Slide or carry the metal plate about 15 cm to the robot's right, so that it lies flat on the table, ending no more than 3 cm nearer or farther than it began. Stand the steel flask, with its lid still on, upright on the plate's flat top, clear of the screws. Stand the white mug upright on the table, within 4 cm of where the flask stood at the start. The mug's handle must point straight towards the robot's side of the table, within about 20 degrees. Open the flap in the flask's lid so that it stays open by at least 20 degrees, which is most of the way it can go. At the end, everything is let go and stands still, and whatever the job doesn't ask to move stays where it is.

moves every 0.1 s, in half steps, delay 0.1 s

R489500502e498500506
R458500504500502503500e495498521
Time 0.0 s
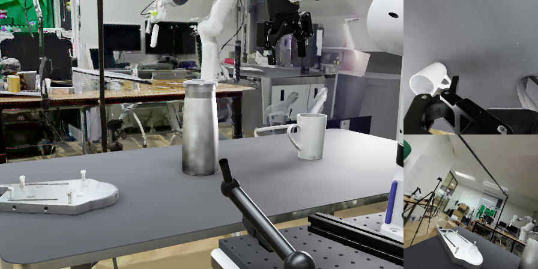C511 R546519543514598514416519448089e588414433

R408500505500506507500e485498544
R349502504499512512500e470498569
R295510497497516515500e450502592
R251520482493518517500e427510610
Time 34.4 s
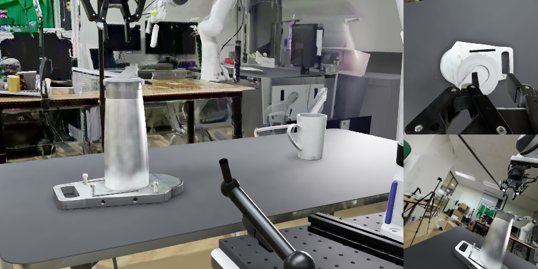C511 R451504507508597479406500467042e549427461

hold
R506502512500502500500e503498502
R525514550502508501500e511498513
R555530609505516504500e520498527
R595550673505526506500e533498543
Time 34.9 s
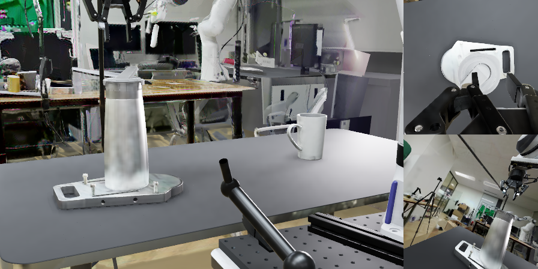C511 R453505509507597479405500469042e550427462

R640572730510536507500e548496557
R614560677510526507500e540496544
R646568687513530507500e550496546
R685576698515536506500e562494545
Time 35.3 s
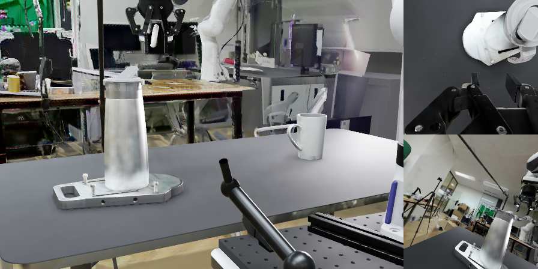C511 R474513542501598480401498487042e556427471

R645558647514526505500e551494532
R699568662515530503500e563494536
R743574666518536503500e576492535
R690560620516528502500e560492523
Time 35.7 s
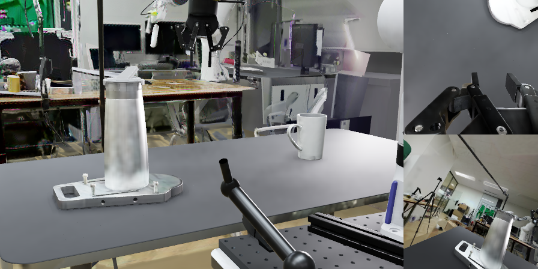C511 R503523569495599486400496506042e564427477

R733566615516530499500e572492523
R756568600518532499500e579492518
R693550568516524499500e560492509
R715552555514524498500e567492507
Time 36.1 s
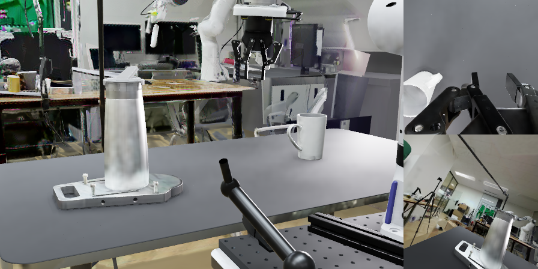C511 R541533587493599492403495525042e574427482

R715550537515526496500e566492501
R719550528516526495500e567492497
R697544512514522495500e561492495
R636530500511512495500e544492490
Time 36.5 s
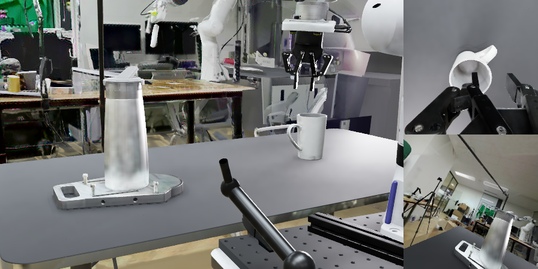C511 R571539593493600498408494538042e582427484

R565514495508504496500e524492488
R514502498508498496500
R491498499508496496500
R491496499508496496500
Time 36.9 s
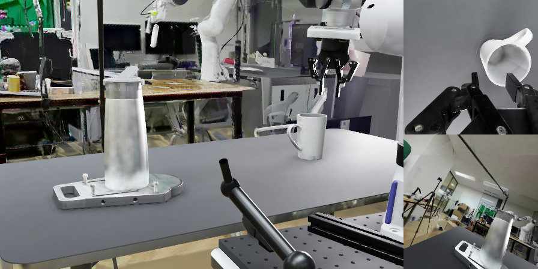C511 R584542593493600499410494543042e587427484

R498496496506496495500
R504496495506498495500
R504496495
R504496495
